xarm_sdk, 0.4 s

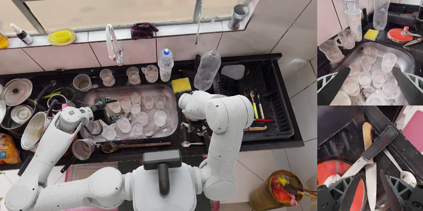R 259 -222 69, -22 -26 -94, -77 64 0, 40. L 382 188 184, 39 -72 -57, -88 -47 0, 82. Camera -7 5 1182, 35 -1 -94, -8 -100 -1
right.set_servo_cartesian([259.0, -222.4, 68.9, -180.0, -19.9, -129.9])
right.set_gripper_position(409)
left.set_servo_cartesian([381.8, 187.7, 183.5, -179.8, -55.1, -62.1])
left.set_gripper_position(850)

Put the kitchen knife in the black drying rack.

right.set_servo_cartesian([257.8, -219.3, 53.4, -179.7, -20.3, -129.0])
right.set_gripper_position(416)
left.set_servo_cartesian([382.0, 187.7, 183.3, -179.8, -55.1, -62.1])
left.set_gripper_position(848)
